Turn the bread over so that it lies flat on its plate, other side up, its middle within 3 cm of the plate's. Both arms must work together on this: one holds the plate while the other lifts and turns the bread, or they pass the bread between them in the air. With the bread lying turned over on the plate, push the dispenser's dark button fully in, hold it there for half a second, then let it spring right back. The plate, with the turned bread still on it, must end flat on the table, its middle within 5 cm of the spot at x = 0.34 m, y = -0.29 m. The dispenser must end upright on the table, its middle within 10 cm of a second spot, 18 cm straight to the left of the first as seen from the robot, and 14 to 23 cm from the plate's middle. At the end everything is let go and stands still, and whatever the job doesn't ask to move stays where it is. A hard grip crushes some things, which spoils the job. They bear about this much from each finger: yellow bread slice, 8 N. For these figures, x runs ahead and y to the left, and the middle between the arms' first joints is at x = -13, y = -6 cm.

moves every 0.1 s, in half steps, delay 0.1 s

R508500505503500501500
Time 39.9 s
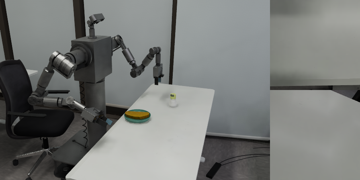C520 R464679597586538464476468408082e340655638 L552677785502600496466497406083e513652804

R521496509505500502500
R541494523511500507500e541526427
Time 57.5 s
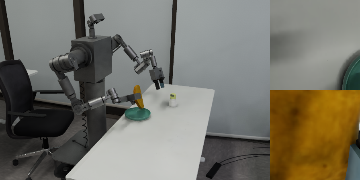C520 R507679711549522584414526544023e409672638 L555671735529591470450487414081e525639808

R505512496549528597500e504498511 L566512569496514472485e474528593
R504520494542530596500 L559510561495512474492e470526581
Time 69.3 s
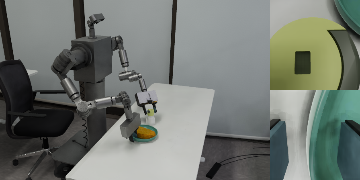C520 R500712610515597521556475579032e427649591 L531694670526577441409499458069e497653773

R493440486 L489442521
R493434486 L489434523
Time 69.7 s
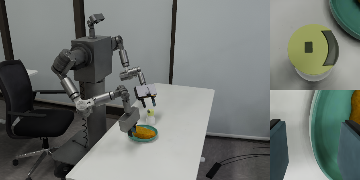C520 R498700607514597521556475579032e427645587 L529683675526577442409499458069e498653774

R498468490 L495466510
R499484496 L498484505
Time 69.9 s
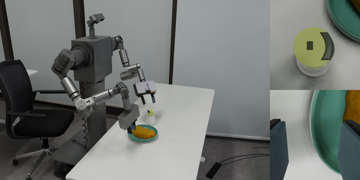C520 R498696606514597521556475579032e428644585 L528678677526577441409499458069e499652774

R500494500e502504506 L500496500
Re503506508
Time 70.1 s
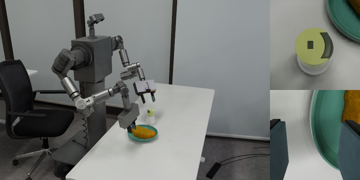C520 R498694605515597520556475579032e428644585 L528677677526577441409499458069e500652774

hold
hold
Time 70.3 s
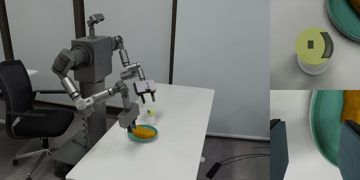C520 R498694606515597521556475579032e428644585 L528677677526577441409499458069e500652774

hold
hold
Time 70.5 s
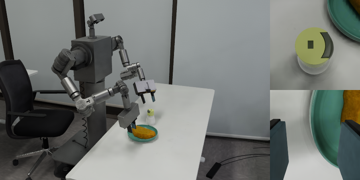C520 R498694606515597521556475579032e428644585 L528677677526577441409499458069e500652774

hold
hold
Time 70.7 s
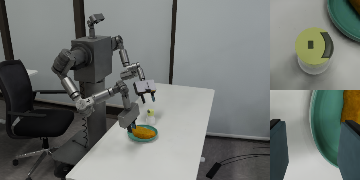C520 R498694606515597521556475579032e428644585 L528677677526577441409499458069e500652774

hold
hold
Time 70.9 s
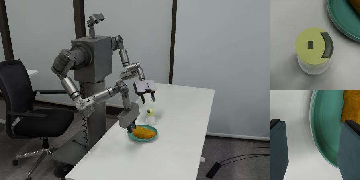C520 R498694606515597521556475579032e428644585 L528677677526577441409499458069e500652774

hold
hold
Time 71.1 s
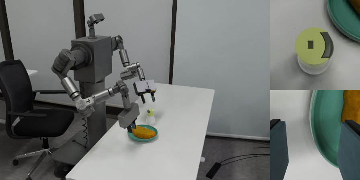C520 R498694606515597520556475579032e428644585 L528677677526577441409499458069e500652774

hold
hold
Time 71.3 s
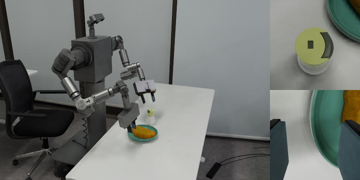C520 R498694606515597520556475579032e428644585 L528677677526577441409499458069e500652774

hold
hold
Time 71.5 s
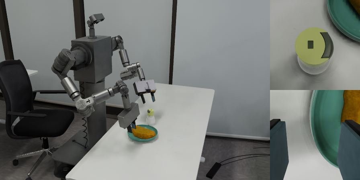C520 R498694606515597520556475579032e428644585 L528677677526577441409499458069e500652774

done
